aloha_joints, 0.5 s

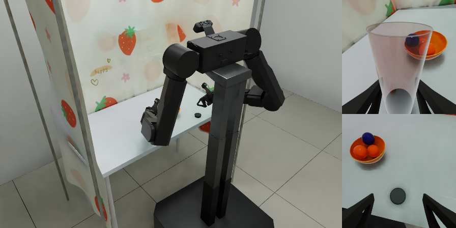R joints 23 22 15 -106 -14 -4 27, 396 -198 122, 74 21 -64, 27 -96 0, 75. L joints 1 -17 -19 78 -10 -31 5, 499 95 99, 63 -67 -39, -77 -59 -24, 46. Torso joints 0. Base. Camera -768 884 1104, 67 -48 -56, -58 -81 0
[0.009, -0.305, -0.331, 1.367, -0.172, -0.535, 0.081, 0.46, 0.408, 0.377, 0.257, -1.844, -0.251, -0.067, 0.472, 0.75, 0.000, 0.000, 0.000, 0.000]

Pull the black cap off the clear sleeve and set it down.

[0.002, -0.307, -0.306, 1.142, -0.075, -0.580, 0.418, 0.00, 0.408, 0.377, 0.257, -1.844, -0.251, -0.067, 0.472, 0.75, 0.000, 0.000, 0.000, 0.000]
